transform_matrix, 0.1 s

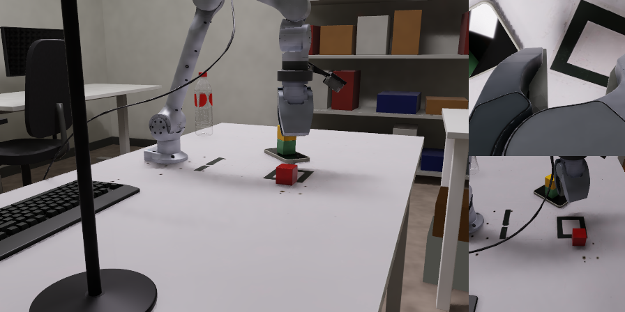R 353 33 96, 1 0 -100, 36 -93 0, 56. Camera 650 -1053 304, -38 89 -23, 92 39 -1
matrix: 0.932 0.362 0.009 0.353 0.362 -0.932 -0.002 0.033 0.008 0.005 -1.000 0.096; gripper: 0.056

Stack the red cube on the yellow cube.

matrix: 0.988 0.152 0.004 0.363 0.152 -0.988 0.003 -0.038 0.005 -0.002 -1.000 0.076; gripper: 0.057
